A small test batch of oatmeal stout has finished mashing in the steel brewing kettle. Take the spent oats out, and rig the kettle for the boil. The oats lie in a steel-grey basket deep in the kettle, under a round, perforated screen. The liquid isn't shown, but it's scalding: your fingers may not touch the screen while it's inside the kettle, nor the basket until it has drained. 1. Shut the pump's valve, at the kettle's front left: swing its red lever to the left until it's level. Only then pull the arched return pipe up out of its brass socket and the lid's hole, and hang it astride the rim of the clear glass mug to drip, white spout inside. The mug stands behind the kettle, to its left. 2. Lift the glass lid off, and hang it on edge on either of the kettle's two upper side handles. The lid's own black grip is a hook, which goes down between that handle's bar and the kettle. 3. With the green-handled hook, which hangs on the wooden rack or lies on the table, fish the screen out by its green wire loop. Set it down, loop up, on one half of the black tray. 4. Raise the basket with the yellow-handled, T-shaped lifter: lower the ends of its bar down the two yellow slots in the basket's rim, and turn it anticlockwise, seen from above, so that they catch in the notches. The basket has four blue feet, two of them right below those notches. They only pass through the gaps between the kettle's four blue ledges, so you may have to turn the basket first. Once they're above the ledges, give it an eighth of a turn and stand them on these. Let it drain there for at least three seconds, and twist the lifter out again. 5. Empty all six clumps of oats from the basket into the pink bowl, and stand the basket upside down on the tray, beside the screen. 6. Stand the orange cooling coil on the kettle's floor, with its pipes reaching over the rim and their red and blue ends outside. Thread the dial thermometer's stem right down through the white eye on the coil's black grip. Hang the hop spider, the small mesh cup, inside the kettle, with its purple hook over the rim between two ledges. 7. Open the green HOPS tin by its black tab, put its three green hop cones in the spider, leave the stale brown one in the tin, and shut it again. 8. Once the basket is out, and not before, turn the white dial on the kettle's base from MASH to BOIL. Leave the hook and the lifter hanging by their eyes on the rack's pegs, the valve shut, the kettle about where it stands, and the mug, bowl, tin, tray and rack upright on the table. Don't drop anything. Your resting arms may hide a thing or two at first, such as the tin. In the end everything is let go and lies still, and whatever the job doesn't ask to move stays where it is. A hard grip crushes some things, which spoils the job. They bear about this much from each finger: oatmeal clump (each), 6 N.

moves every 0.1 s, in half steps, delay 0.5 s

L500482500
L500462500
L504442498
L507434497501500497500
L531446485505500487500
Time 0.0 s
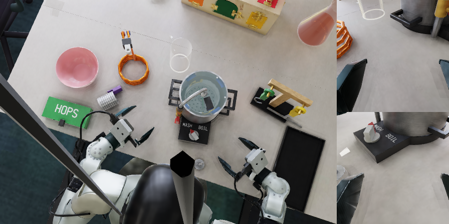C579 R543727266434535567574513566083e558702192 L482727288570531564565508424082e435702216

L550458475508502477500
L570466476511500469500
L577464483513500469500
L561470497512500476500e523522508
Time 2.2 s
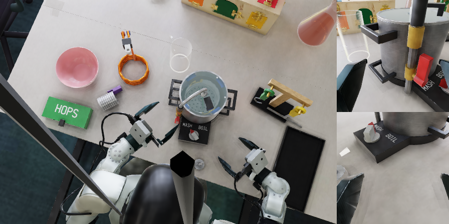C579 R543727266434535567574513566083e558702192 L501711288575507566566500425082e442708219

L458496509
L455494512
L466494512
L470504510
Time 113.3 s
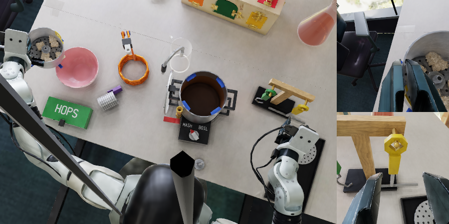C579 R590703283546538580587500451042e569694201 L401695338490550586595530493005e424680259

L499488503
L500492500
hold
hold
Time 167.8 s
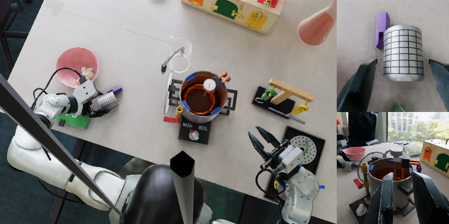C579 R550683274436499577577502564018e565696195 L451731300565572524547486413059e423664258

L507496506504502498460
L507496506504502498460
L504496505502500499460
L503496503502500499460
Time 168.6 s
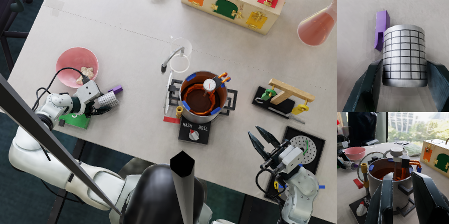C579 R550683274436499577577502564018e565696195 L452732301565572524547487413044e423666258

hold
R497496510501498487511 L502476499
R496494521501496476511 L502454499
R490488539500494457507 L505442502501500497490
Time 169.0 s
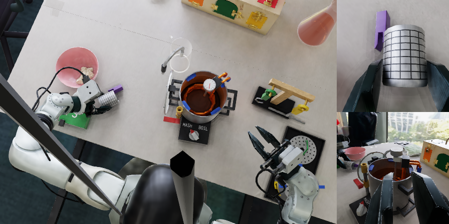C579 R550683274436499577577502564018e565696196 L452732301565572525547487413044e423666258

R489488548498492447500 L512446502502500495490
R489484548498492438500 L531450511510508492490
R491486547498494436500 L547450520517518489490
R492484538497498434500 L578434531531530485490
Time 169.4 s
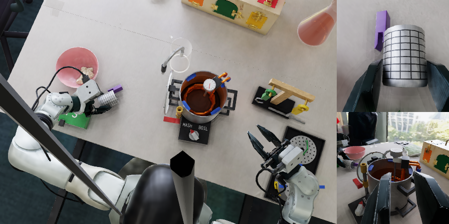C579 R549681275435502576576496565027e568694198 L452728301564573524547488412044e424663259

R491482532495500435500 L595416537541540485490
R491480521495502435500 L608404531548544485490
R489474515497502434500 L608396527552544485490
R490474506499504434500 L611398513557540485490
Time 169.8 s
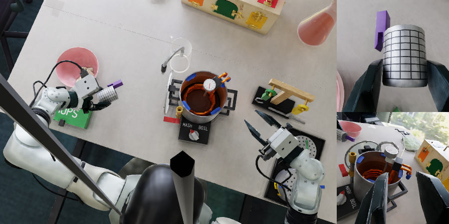C579 R547677282435521573567472568028e573686206 L455720302566571524544490411044e427655260

R487472501499506434500 L611400502560538484490
R486474493499508435500 L621416483564536482490
R486472486500510437500 L626428470563534481490
R492482486500510452500 L632448457564530482490
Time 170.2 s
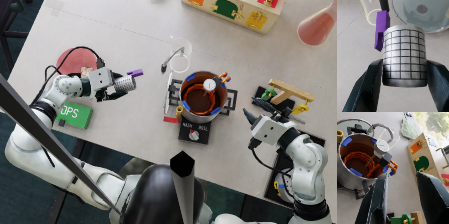C579 R544672288447545572548446569028e577673215 L471705308578558523522509403044e426656260

R494490490501510465500 L630462453564526482490
R500502496498506484500 L629470445561518479490
R501500502500504494500 L628466443559514476490
R504500505 L612462446551508477490
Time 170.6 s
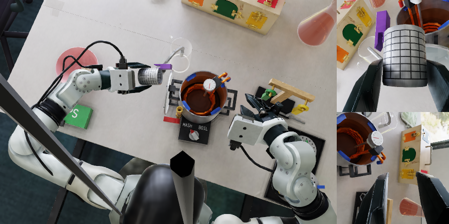C579 R540664287469559574522429566028e576660221 L491689307589540522504542409044e425662261

R504498505 L594460451545504477490
R502498506 L560472467531500485490
R502496506 L536480477520500490490
R502496506 L515488489510500494490e518514506
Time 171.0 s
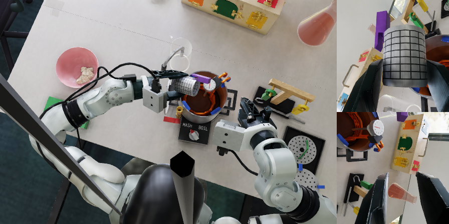C579 R539662284484564575509425566028e574653223 L517679297597516518500575433044e432677270

R503498503 L510488492507502495490e512514502
L504488494505502496490
L503486497
L503488497
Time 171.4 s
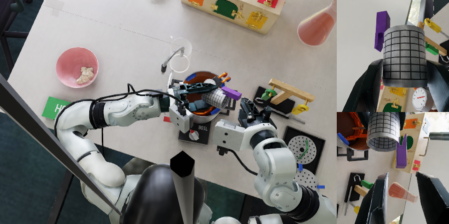C579 R539662285484564575509425565028e574654224 L529675291598503518507585448044e440683276

L502490495
L502490495
L502492495
L501496497
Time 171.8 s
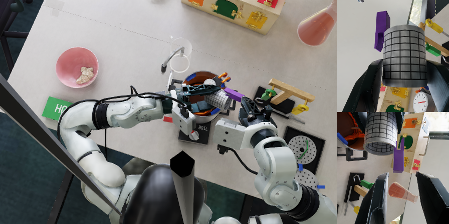C579 R539662285485564575509425565028e574654224 L531675291598502518507586450044e442685277

hold
hold
hold
hold
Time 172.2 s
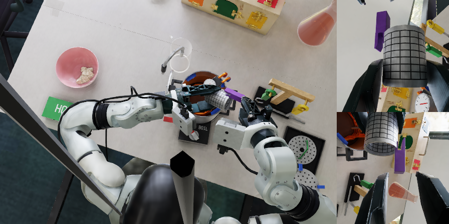C579 R539662285484564575510425565028e574654224 L531674290598501518508587451044e442685277

R497508508
R495516515500502500500
R494520518500504500500
R496518512
R496516512
R496514512
R495514513
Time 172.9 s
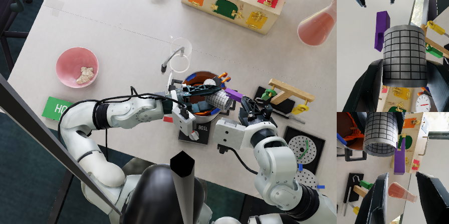C579 R539662286484563576510425565028e574654224 L531674290598501518508587451044e442685277

R496514512
R498512512
R499508507
R498502505
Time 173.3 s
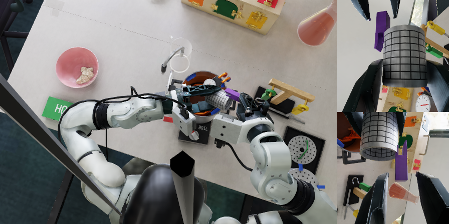C579 R539665288486563576511424565028e574655226 L531674290598501518508587451044e442685277

R498502501500500500471
R498500501500500500471
R497500499502500499484
R497500499502498499488
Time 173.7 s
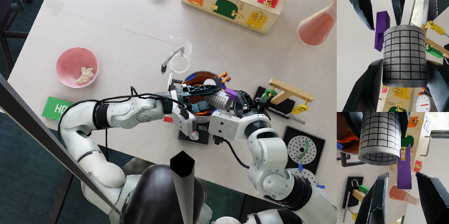C579 R538667290486563576511425565028e573656228 L531674290598500518508587451044e442685277

R497500499500498500488
R497500499500498500488
hold
hold
